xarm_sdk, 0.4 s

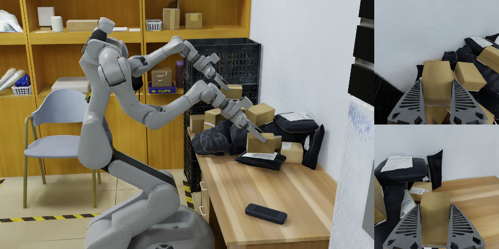R 558 -71 155, 75 -16 -64, -21 -98 0, 85. L 518 458 267, 72 -19 -67, -25 -97 0, 85. Base. Camera -97 -1816 883, 15 93 -34, 99 -16 0
right.set_servo_cartesian([557.8, -70.5, 155.3, 179.8, -50.1, -11.9])
right.set_gripper_position(604)
left.set_servo_cartesian([517.8, 457.6, 267.2, -179.9, -48.2, -14.6])
left.set_gripper_position(601)
base.move(0.0, 0.0, 0.0)

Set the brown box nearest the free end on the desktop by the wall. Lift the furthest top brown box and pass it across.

right.set_servo_cartesian([574.3, -121.8, 154.9, 180.1, -50.2, -12.2])
right.set_gripper_position(322)
left.set_servo_cartesian([490.3, 426.0, 308.6, -180.1, -51.9, -19.5])
left.set_gripper_position(312)
